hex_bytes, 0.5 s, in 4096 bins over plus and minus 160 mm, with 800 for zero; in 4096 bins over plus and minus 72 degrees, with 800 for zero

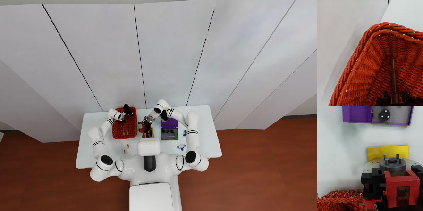R -106 1241 516, -35 94 -5, 15 0 -99, 54. L -305 1373 655, 1 94 34, 51 29 -81, 30. Camera 1420, 0 87 50, 100 0 0

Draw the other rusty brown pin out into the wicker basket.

800800800800800800C7C91890B49274B875888869
